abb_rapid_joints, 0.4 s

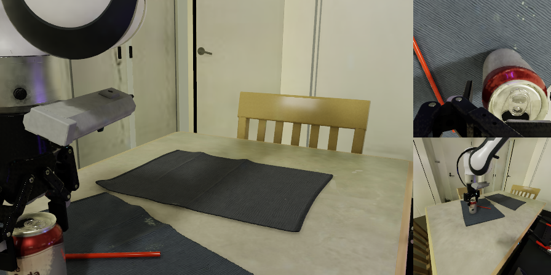R joints 11 36 14 -104 -13 138 19, 592 264 90, -2 -1 -100, -20 98 -1, 86. Camera 229 534 326, 45 -86 -25, -88 -47 0
MoveAbsJ [11.1,35.8,13.9,-103.9,-12.5,137.8,18.9], vmax, fine, tool0;
g_MoveTo 85.9;

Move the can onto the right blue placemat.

MoveAbsJ [11.1,36.1,13.7,-104.8,-12.6,140.1,19.0], vmax, fine, tool0;
g_MoveTo 24.6;
